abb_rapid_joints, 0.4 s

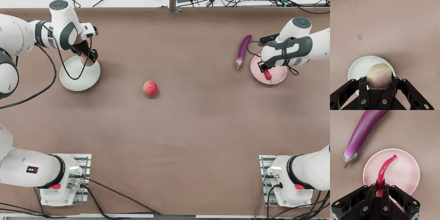R joints 17 21 -12 -132 7 152 -15, 521 -495 42, 0 -2 -100, 23 -97 1, 17. L joints -7 21 0 -120 3 139 8, 566 449 94, -2 3 -100, -33 -94 -2, 65. Camera -44 29 1042, 32 1 -95, 0 -100 -1
T_ROB_R: MoveAbsJ [16.9,20.9,-12.1,-131.7,6.7,152.3,-14.6], vmax, fine, tool0;
T_ROB_R: g_MoveTo 16.8;
T_ROB_L: MoveAbsJ [-7.2,21.4,-0.1,-120.4,2.8,138.7,8.0], vmax, fine, tool0;
T_ROB_L: g_MoveTo 64.5;

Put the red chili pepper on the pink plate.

T_ROB_R: MoveAbsJ [16.9,21.8,-12.0,-130.9,9.0,152.6,-15.8], vmax, fine, tool0;
T_ROB_R: g_MoveTo 0.4;
T_ROB_L: MoveAbsJ [-4.0,23.8,3.2,-122.2,-2.0,143.6,-0.2], vmax, fine, tool0;
T_ROB_L: g_MoveTo 25.1;
